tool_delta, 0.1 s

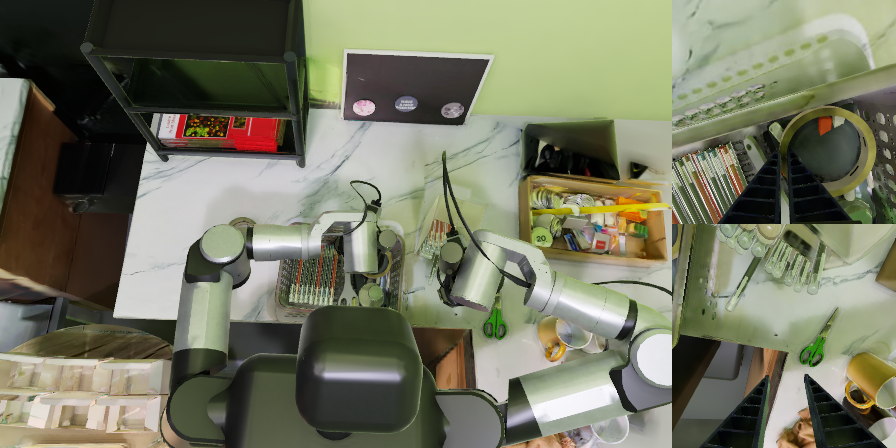R 303 1008 191, 17 98 9, 95 -19 26, 35. L 80 1153 322, 8 97 22, 94 0 -35, 8. Camera 1186, 2 94 33, 100 -2 0

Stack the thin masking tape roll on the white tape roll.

R500500500500500500501 L500500500500500500492
